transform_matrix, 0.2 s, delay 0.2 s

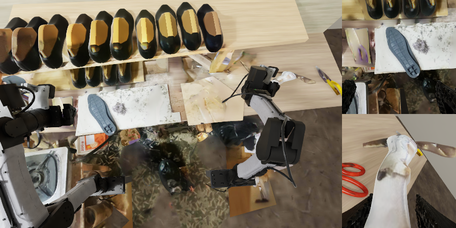R 406 -528 136, 26 -87 -41, -62 -48 63, 47. L 273 353 316, 49 0 -87, -1 -100 -1, 94. Camera 67 -20 878, 30 -2 -96, -6 -100 0
right matrix: 0.741 -0.618 0.261 0.406 -0.089 -0.476 -0.875 -0.528 0.665 0.625 -0.408 0.136; gripper: 0.047
left matrix: 0.871 -0.011 0.491 0.273 -0.012 -1.000 0.000 0.353 0.491 -0.006 -0.871 0.316; gripper: 0.094

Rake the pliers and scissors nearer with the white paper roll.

right matrix: 0.791 -0.400 0.463 0.384 0.147 -0.610 -0.779 -0.498 0.593 0.685 -0.423 0.127; gripper: 0.005
